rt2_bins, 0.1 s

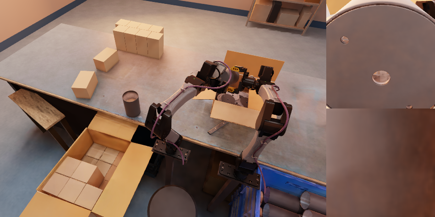R 405 -6 276, 24 95 -21, -50 -6 -86, 93. L 326 55 303, 80 -37 -47, -42 -91 1, 93. Camera -488 50 975, 60 23 -77, 36 -93 0

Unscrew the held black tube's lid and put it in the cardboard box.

0 128 128 128 128 128 128 92 128 128 128 128 128 128 0
